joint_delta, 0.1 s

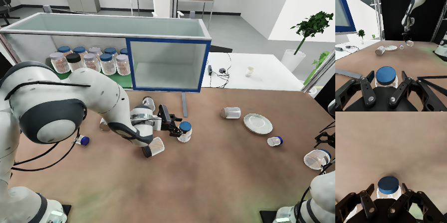R joints -10 25 -35 -126 19 129 2, 334 -862 53, -20 20 -96, -87 -48 8, 88. L joints -64 35 17 -114 -141 133 151, 444 -72 124, 23 -91 -35, -97 -24 -1, 87. Camera -144 34 822, 71 -1 -71, 2 -100 3

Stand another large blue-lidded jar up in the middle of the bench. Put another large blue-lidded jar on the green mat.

R492519509501514521489500 L502539497549502517475501
